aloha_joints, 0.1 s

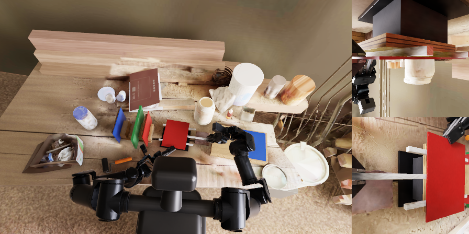R joints -13 -34 13 -99 14 23 84, 441 -203 88, 6 65 -76, 100 -9 1, 10. L joints -14 50 -71 -110 125 -13 -24, 360 22 93, 65 -76 -1, 1 0 100, 3. Camera -81 -14 1292, 49 2 -87, 7 -100 1
[-0.244, 0.876, -1.247, -1.915, 2.185, -0.232, -0.415, 0.03, -0.222, -0.586, 0.235, -1.736, 0.251, 0.404, 1.465, 0.09]

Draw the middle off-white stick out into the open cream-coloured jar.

[-0.243, 0.876, -1.247, -1.915, 2.185, -0.234, -0.416, 0.00, -0.188, -0.696, 0.176, -1.658, 0.146, 0.282, 1.461, 0.00]
